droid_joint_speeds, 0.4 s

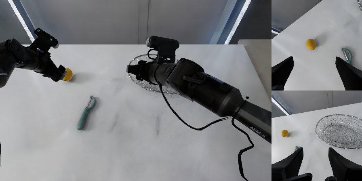R joints 49 94 -83 -26 41 62, 365 -2 268, 68 26 -69, 8 -96 -29, 55. L joints 7 93 -75 -14 42 48, 428 333 220, 59 -4 -81, -47 -83 -30, 91. Camera -22 32 714, 57 1 -82, 1 -100 0

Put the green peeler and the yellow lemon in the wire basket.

[0.20, 0.43, -0.38, -0.13, 0.10, 0.27, 0.46, 0.03, 0.42, -0.36, -0.01, 0.12, 0.16, 0.10]
